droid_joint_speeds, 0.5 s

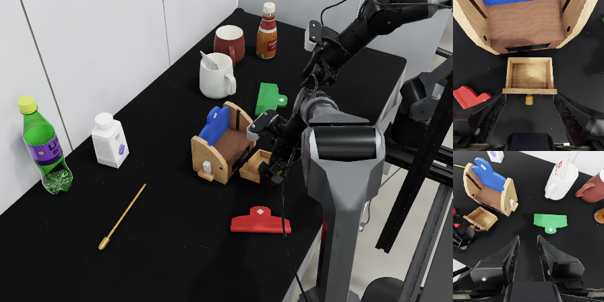R joints 24 59 -38 -6 38 6, 244 -202 142, 54 22 -81, 38 -92 0, 32. L joints -64 106 -69 19 50 -66, 220 -4 38, 27 -4 -96, -14 -99 0, 88. Camera -2 635 787, 33 -61 -72, -88 -48 0

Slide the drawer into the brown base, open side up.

[0.00, 0.00, 0.00, 0.00, 0.00, 0.00, 0.68, 0.00, 0.00, 0.00, 0.00, 0.00, -0.01, 0.53]
